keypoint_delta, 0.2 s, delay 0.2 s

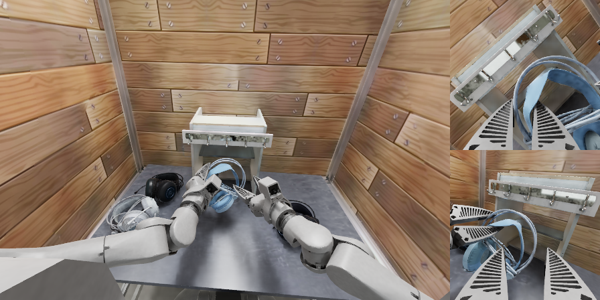R 91 451 555, -36 22 91, 90 -17 40, 79. L -44 437 625, 20 7 98, 71 68 -19, 39. Base. Camera 685, 1 48 88, 100 -2 0

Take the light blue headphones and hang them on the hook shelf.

R488510516508496513516472504 L500500500473474507528526492 B500500500
